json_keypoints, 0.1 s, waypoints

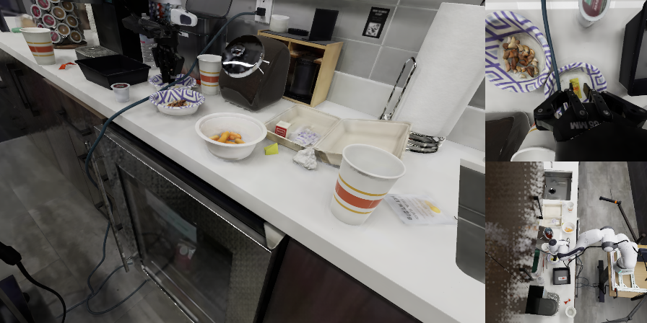R 683 -8 37, -2 3 -100, 3 100 3, 32. Camera 207 -687 304, 66 48 -58, 64 -76 10
{"arm": {"points": [684.9, -11.4, 156.8, 682.1, -33.7, 36.1, 683.4, 17.8, 37.6]}}

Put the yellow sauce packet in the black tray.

{"arm": {"points": [682.2, -14.7, 143.5, 687.5, -36.3, 22.7, 674.8, 14.3, 24.4]}}
